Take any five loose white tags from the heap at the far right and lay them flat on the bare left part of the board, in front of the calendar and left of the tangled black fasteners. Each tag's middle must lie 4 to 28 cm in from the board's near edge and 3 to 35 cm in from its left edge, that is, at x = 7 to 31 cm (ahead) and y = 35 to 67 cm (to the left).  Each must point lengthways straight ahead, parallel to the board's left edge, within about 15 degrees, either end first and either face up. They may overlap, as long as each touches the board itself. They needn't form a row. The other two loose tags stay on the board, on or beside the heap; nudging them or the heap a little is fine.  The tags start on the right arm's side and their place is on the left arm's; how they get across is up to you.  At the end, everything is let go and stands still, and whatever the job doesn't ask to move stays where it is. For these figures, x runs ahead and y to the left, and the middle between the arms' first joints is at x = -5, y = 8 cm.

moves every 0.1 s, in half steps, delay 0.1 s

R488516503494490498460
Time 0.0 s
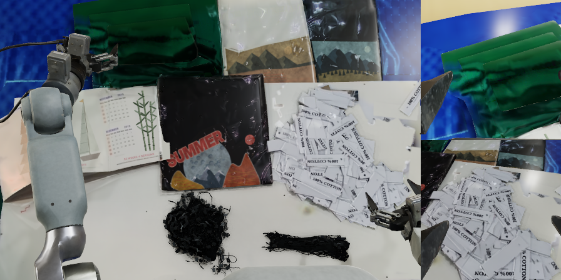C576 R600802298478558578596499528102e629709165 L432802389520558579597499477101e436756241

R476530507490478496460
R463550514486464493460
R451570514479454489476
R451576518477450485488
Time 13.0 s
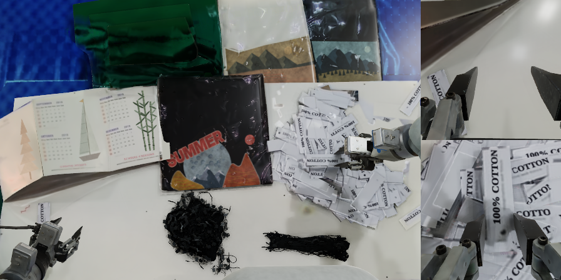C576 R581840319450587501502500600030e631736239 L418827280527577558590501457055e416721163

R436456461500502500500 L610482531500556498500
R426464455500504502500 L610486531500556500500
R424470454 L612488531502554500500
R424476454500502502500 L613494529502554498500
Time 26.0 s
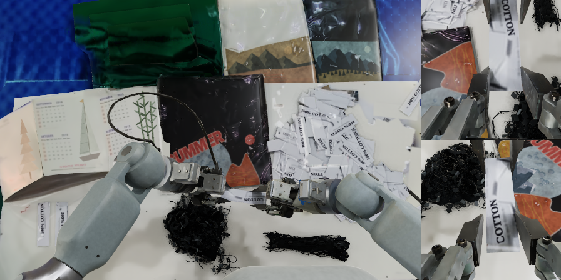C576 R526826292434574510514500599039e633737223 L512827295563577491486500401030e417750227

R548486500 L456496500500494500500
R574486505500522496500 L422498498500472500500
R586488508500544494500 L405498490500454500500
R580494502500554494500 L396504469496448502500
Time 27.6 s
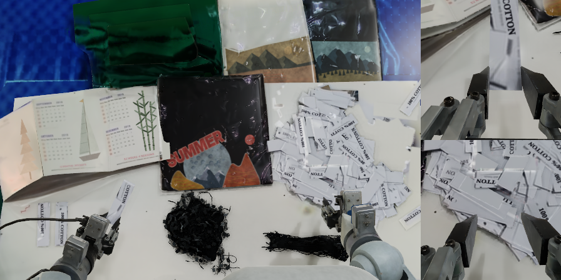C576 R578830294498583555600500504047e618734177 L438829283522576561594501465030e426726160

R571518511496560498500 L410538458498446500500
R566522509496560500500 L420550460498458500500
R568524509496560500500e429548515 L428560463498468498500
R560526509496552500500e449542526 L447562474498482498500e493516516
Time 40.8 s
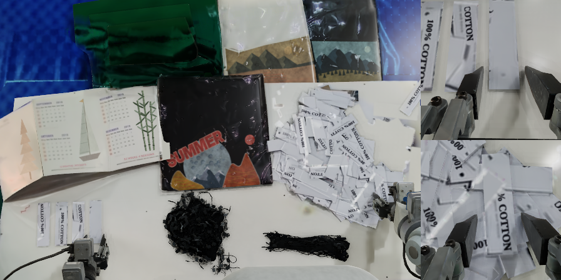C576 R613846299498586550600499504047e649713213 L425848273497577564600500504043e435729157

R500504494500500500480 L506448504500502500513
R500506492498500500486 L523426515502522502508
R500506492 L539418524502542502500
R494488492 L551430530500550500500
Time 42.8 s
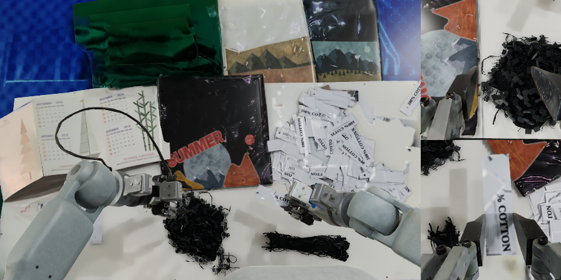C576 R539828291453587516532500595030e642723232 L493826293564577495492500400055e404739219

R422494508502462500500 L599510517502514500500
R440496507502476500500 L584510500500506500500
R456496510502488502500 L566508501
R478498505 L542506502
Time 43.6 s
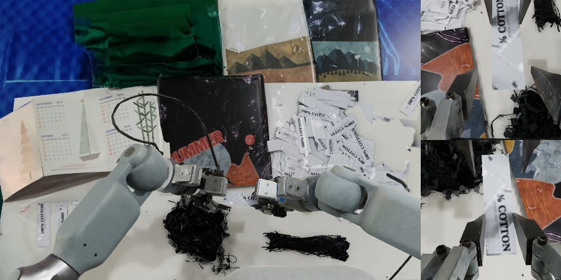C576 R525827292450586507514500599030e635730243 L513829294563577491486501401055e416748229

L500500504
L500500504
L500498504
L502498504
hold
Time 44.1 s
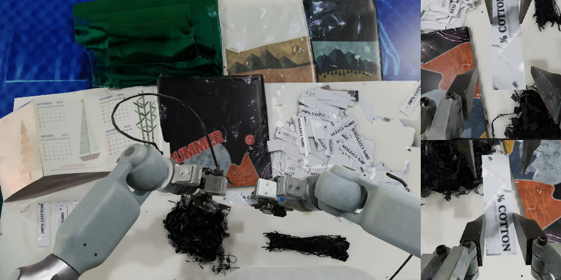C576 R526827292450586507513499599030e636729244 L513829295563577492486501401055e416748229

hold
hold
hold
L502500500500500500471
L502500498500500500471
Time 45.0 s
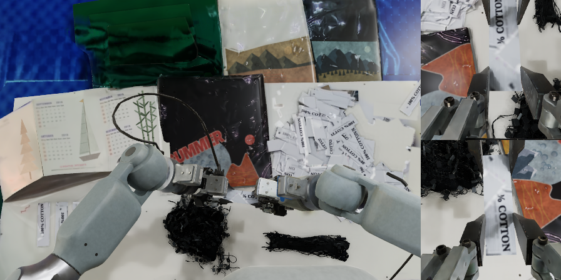C576 R526827293450586508514499599030e636729244 L514829294563577491486501401030e416749230

R498500496
L500498502500500500506
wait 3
R500500498500500500518
R500500498500500500518 L500500502
R516494497500500500513 L476498503500494500500
R534486500 L454496500500488500500
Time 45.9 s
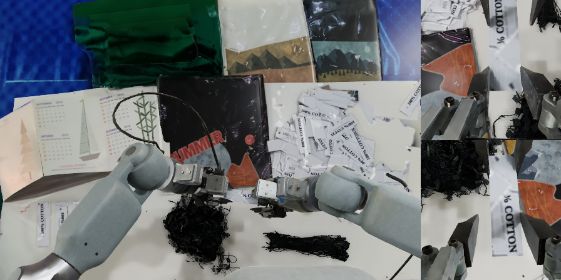C576 R526826292449586507513500599047e637727243 L513828295564577492487501401030e414747227

R560480499 L422498498500466502500
R574474497 L408498492498446500500
R580472498 L405500470496444500500
R580472498 L408500466498444500500
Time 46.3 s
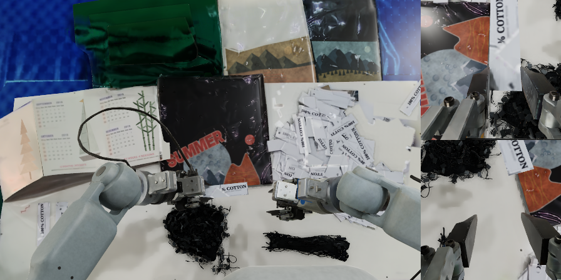C576 R539822290450586506513500599048e644718238 L496827296563577514521501402030e408741211

R580474496 L410500466498444500500
R580474498 L410502460496442500500
R570478499 L412504460498442500500
R562480501 L414506456498444500500
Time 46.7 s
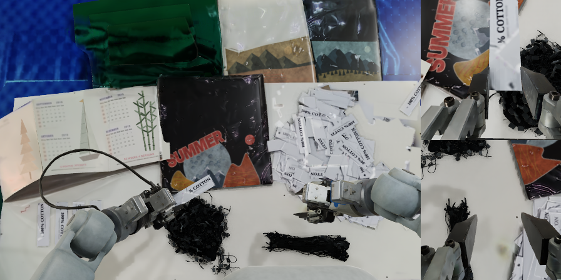C576 R552817288450586506513500599048e650708233 L480827293553576537556502417030e407734189

R546486502 L414510454496442500500
R534492504 L414512456496442500500
R518496505 L418518454498442500500
R510498506 L416520456498442500500
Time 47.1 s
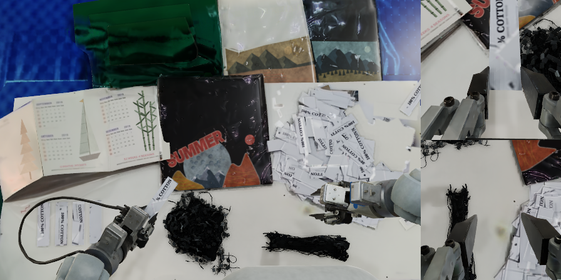C576 R560815287450586506513500599048e653701230 L462828286533577556585501448030e417728168

R506498508 L422528454498442498500
R506498508 L420532458500442500500
R506498508 L430548457498448500500
R506498508 L438556461498454498500
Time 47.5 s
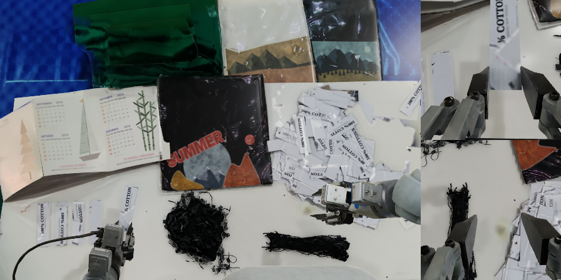C576 R560814287450586506513500599048e653701230 L443835278504576565600501492030e435727155

R504498508 L457562470498476498500
R502500504 L471564479498494500500e479514519
L483548489e463510522
L498536490
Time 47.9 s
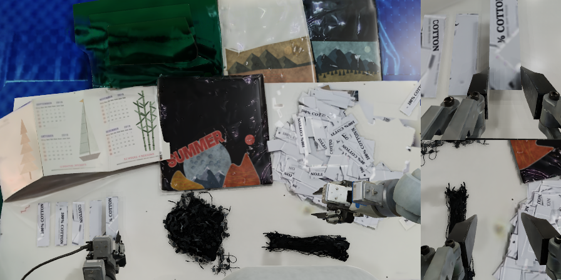C576 R561814287450586507513500599048e653701230 L436845274497576565600501504030e441730156

L506518494
L502508494
L502502496
L502502496
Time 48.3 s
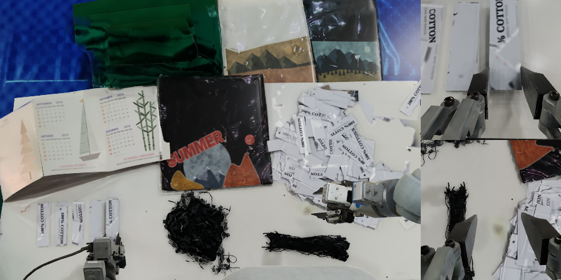C576 R561814287450586507513499599048e653700230 L436848274497577564600501503030e439731157

L502502496
L502502496
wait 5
L500500500500500500520
L500498500500500500520
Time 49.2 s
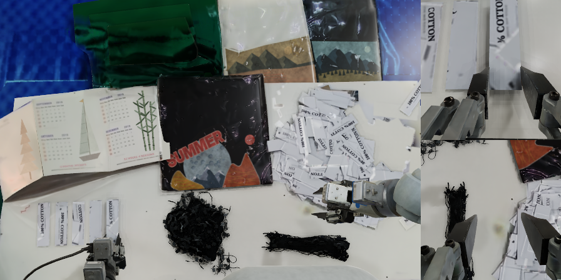C576 R561814287450586507513499599048e653700230 L436848273497577564600501503034e438730157

L500488500500500500515
L500478500e478484495
L494452498e471466485
L492430494
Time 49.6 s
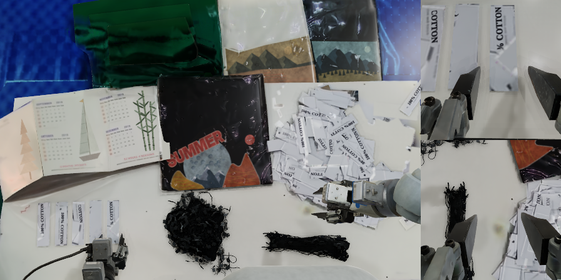C576 R561814287450586507513499599048e653700230 L436843273498577564600500503049e436727155

L488422491
L481420489
L481432487
L483442489
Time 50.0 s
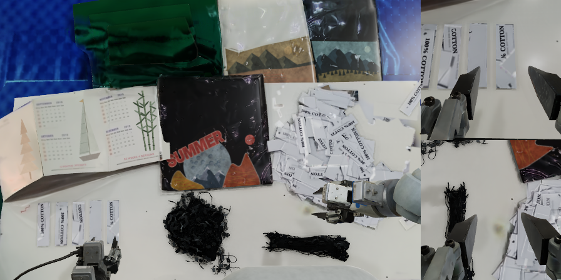C576 R561814287450586507513499599048e653700230 L434829270498577564600500503049e433717150

L488458491
L492470494
L496484498
L498494500
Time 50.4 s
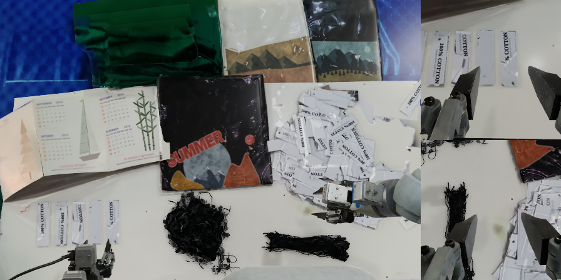C576 R561814287450586507513499599048e653700230 L432823268498577564600500503049e432712147

L498498502
hold
hold
hold
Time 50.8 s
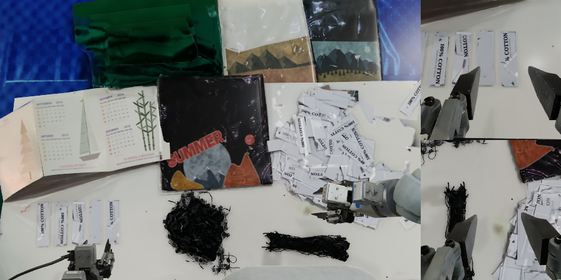C576 R561814287450586507513499599048e653700230 L432823268498577564600500503049e432712147

hold
hold
hold
hold
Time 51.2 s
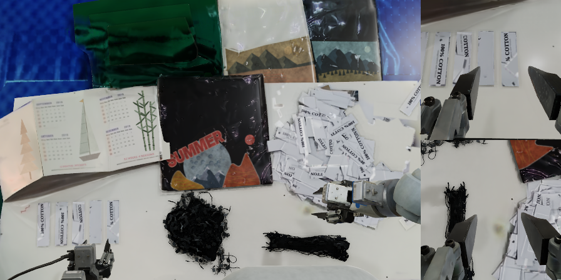C576 R561814287450586507513499599048e653700230 L432823268497577564600501503049e432712147

hold
hold
hold
hold
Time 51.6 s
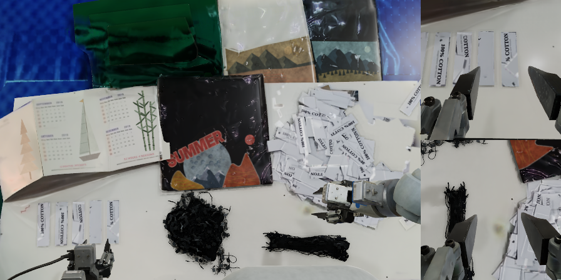C576 R561814287450586507513499599048e653700230 L432823268497577564600501503049e432712147

done
